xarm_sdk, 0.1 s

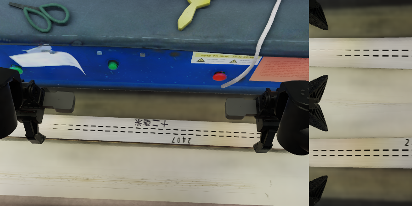R 433 -305 61, 0 0 -100, 100 -1 0, 94. L 439 325 57, 0 0 -100, -100 1 0, 95. Camera 167 -14 950, 37 1 -93, 3 -100 0
right.set_servo_cartesian([432.6, -305.2, 61.5, -179.9, -0.3, 89.2])
right.set_gripper_position(845)
left.set_servo_cartesian([439.0, 324.6, 57.1, -179.9, 0.2, -90.4])
left.set_gripper_position(850)

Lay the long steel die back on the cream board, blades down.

right.set_servo_cartesian([432.4, -305.3, 61.4, -179.9, -0.3, 89.2])
right.set_gripper_position(849)
left.set_servo_cartesian([438.9, 324.8, 57.2, -179.8, 0.1, -90.5])
